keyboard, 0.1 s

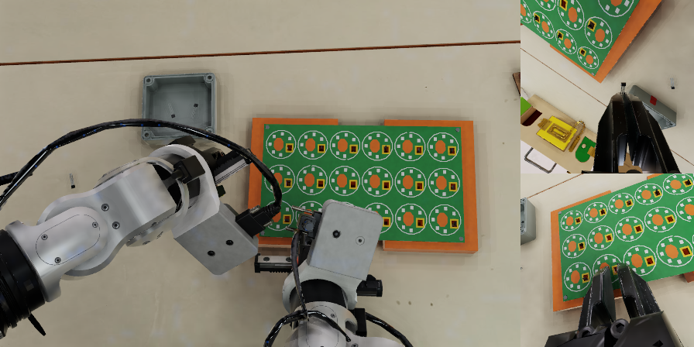R 2 654 124, 1 64 77, 100 1 -3, 8. L -92 621 181, 25 87 42, -83 42 -38, 2. Camera 690, -8 96 26, 100 8 0

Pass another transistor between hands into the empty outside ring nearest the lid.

R> a1 r11 i2 q2 j2 L> d3 r4 s2 q3 l3 x2
